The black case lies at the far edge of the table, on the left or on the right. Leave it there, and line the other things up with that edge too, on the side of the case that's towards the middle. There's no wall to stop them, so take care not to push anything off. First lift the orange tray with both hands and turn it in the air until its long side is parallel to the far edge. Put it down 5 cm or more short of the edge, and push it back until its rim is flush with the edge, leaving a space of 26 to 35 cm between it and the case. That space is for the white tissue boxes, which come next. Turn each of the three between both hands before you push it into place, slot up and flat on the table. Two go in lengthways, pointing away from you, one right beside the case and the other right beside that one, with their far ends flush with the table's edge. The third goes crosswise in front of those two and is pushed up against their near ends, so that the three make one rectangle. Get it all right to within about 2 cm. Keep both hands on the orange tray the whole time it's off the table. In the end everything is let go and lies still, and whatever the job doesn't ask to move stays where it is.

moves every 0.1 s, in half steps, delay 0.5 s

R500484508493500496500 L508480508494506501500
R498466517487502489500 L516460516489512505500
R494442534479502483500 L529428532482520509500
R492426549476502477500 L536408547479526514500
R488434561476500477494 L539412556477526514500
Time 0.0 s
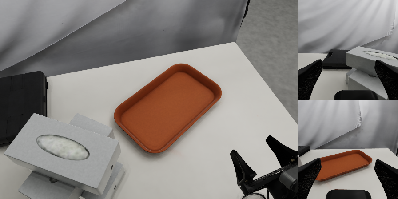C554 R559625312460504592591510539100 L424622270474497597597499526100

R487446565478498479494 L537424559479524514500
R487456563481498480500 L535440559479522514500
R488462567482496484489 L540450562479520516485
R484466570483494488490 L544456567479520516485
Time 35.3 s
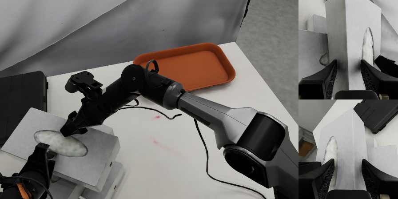C554 R448629324422561484528557577049 L441631303500567575530429564043

R551492522494514491500 L536482547499514504500
R549510525493516489500 L536498553497516505500
R553518530494518491500 L542506560497518505500
R544520526494516491500 L536508553497516505500
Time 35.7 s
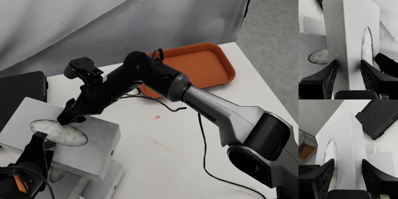C554 R451617328420559488530557577049 L444618306501564577532427560043

R541518531494518493500 L538506561501518504500
R543518539495520495500 L542506570502520501500
R533518533495518495500 L536506561502518501500
R532518537493520498500 L535504567504518499500
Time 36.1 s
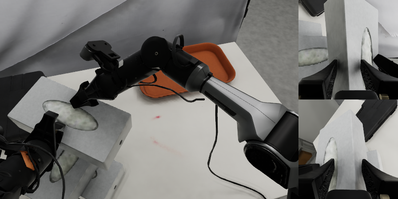C554 R459613334420559495538557573049 L449614314505563578539427556043

R531516542493522498500 L537504573504520499500
R522516532493518498500 L533504564504516499500
R522516540493520496500 L535502567504520499500
R522516548493524496500 L537502573504522499500
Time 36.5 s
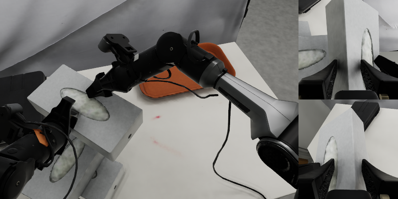C554 R467613342421561504547556568049 L455615323510564576547429552043

R516516537493520498500 L533502560504520499500
R507516546493522498500 L532504562502522500500
R503518555493526498500 L531506566500526498500
R498518548493522498500 L530508554498524499500
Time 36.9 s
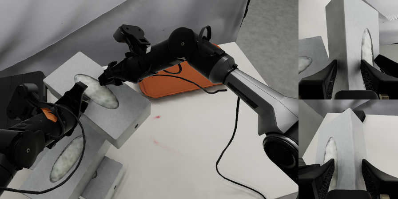C554 R473613351422561514555556562049 L459615333517562576553429546043

R493518555493524498500 L530510552497526497500
R490514568494526500500 L532512554495530497500
R490512558496522499500 L536518538491530496500
R487508565496524501500 L536522538488534495500
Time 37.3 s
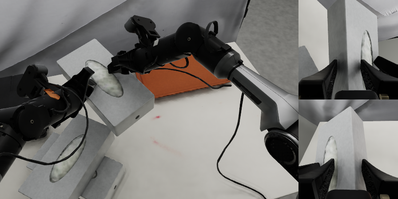C554 R478612360425561524563557553049 L461613345523559577560429537043

R484502576500528500500 L535528541484536496500
R486498567502524501500 L537534526482534494500
R484514568504524501500 L536554522482534494500
R483530572506524500500 L533570525482534494500
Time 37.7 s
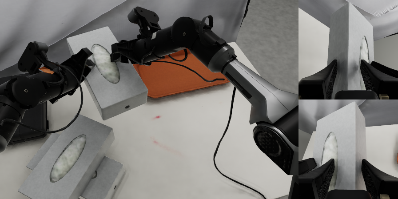C554 R479613369429563532570557543049 L458610359528554579564428526043

R487526563509520502500 L538568511480530495500
R488542559509518502500 L540582502480528493500
R490550558509516504500 L540594496480528493500
R491556562514516505500 L540604496482528492500
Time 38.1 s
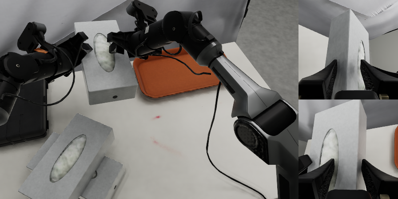C554 R477613377434565537575558531049 L455608371534552579568429518043

R492564560514516505500 L541614492482526492500
R495568555514514505500 L544618487482524492500
R497566552516512506500 L545616483482522492500
R500566548516510504500 L549614475481520490500
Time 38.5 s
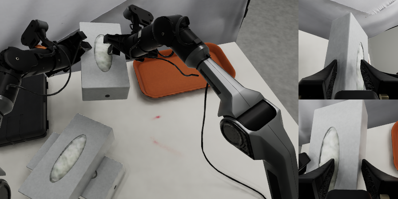C554 R475621382438568540578557524049 L452614379538552577570429513043

R500566543516508504500 L550616469481518490500
R502566541516506504500 L551616467483518488500
R504566540516506504500 L553614464483518488500
R506564540516506504500 L555614464483518488500
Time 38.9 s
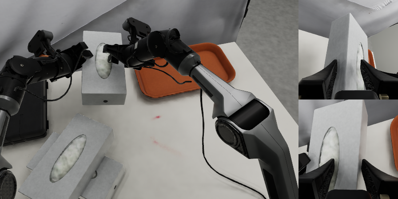C554 R473633385440569542580557520049 L451626383541552575571430510043

R508562539517508504500 L557614463483518488500
R510562541517508504500 L559614463483520488500
R513562542517508504500 L561614462484520487500
R513556542517508502500 L562606460484520485500
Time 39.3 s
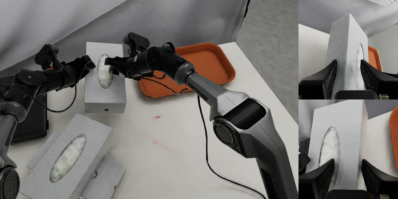C554 R472646386441569542580557519049 L450639384540552575572431510043

R515550544517508502500 L566600459484522485500
R519526543517508502500 L567574456484522484514
R522518538514508499500 L573554455484524484500
R543518539511508495523 L568534450485526481516
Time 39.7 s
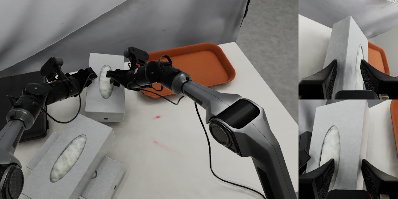C554 R471661385439568541579558519049 L449654385538553576572432511043

R558516541509508494523 L557530449484526484509
R566516543511508493512 L551530448484526484505
R576500549510510491500 L521516451484522485500
R581484550510510491500 L499500455484520485500
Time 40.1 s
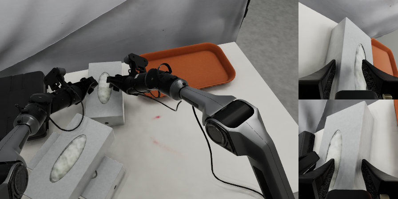C554 R470664386437565543577561521049 L447662385536553577573432513052

R577488551508512492500 L500504457484518485500
R570500548508512492500 L505508462486516487500
R563518546508512490500 L510514467487514489500
R558526543507510488500 L516518467487514489500
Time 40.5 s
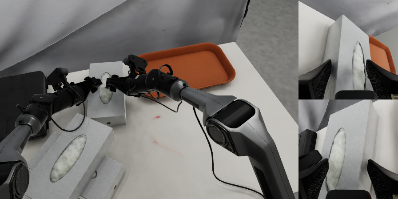C554 R469664385435564542575562523071 L450661384539552576572431510065

R558526543507510488500 L518518467487514489500
R556524544508510490500 L518520467487514489500
R549522539506510492500 L519520468489514490500
R532514527505506495500 L514518474490510492500
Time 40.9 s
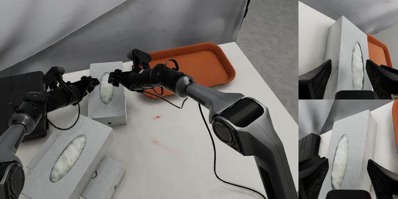C554 R472658386435562543575563523071 L448659383542553574571430510065

R514510513 L512512481493508496500
R502510501 L510506489497506497500
R498508499 L505502495
R498504499
